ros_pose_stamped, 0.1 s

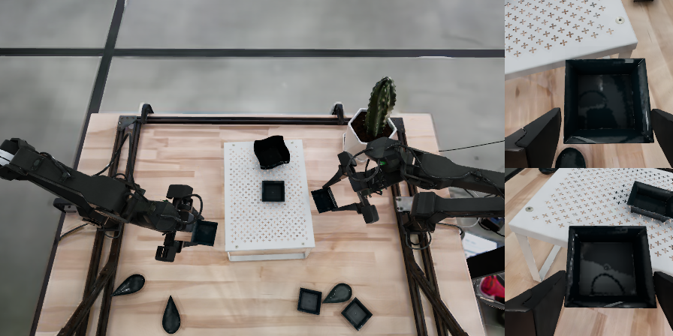R 16 -180 188, -20 81 -55, 94 31 13, 60. L -74 169 179, -4 -63 -77, -98 16 -8, 60. Camera -305 24 1040, 43 0 -90, 1 -100 0
right_pose: {position: {x: 0.0162, y: -0.1799, z: 0.1876}, orientation: {x: -0.490, y: -0.732, z: -0.321, w: 0.349}}
right_gripper: {position: 0.0602}
left_pose: {position: {x: -0.0738, y: 0.1685, z: 0.1786}, orientation: {x: 0.601, y: -0.725, z: 0.246, w: 0.230}}
left_gripper: {position: 0.0599}

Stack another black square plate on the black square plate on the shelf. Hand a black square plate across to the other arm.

right_pose: {position: {x: 0.0187, y: -0.1682, z: 0.1953}, orientation: {x: -0.497, y: -0.727, z: -0.323, w: 0.347}}
right_gripper: {position: 0.0499}
left_pose: {position: {x: -0.0658, y: 0.1625, z: 0.1872}, orientation: {x: 0.604, y: -0.723, z: 0.247, w: 0.227}}
left_gripper: {position: 0.0489}
